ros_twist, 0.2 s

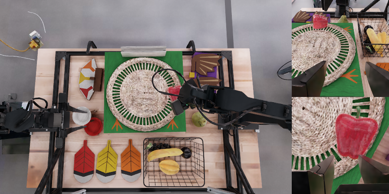R 86 -164 201, 17 34 -93, 46 -86 -23, 27. L -2 221 306, 0 -87 -49, -100 0 -1, 45. Camera -2 -3 920, 13 -1 -99, 0 -100 1

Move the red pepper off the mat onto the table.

right_twist: {linear: {x: 0.122, y: 0.006, z: -0.020}, angular: {x: -0.10, y: 0.03, z: -0.89}}
right_gripper: {position: 0.027}
left_twist: {linear: {x: 0.000, y: 0.000, z: 0.000}, angular: {x: 0.00, y: 0.00, z: 0.00}}
left_gripper: {position: 0.046}
